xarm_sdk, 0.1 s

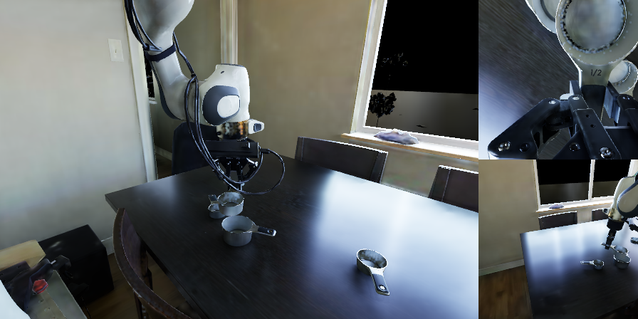R 567 24 114, 10 5 -99, -54 84 -1, 27. Camera 62 -415 433, 73 61 -32, 64 -76 1
arm.set_servo_cartesian([567.2, 24.3, 113.7, -179.2, 6.2, -147.2])
arm.set_gripper_position(257)

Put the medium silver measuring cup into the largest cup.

arm.set_servo_cartesian([561.9, -5.4, 109.3, -180.0, 7.5, -145.9])
arm.set_gripper_position(4)
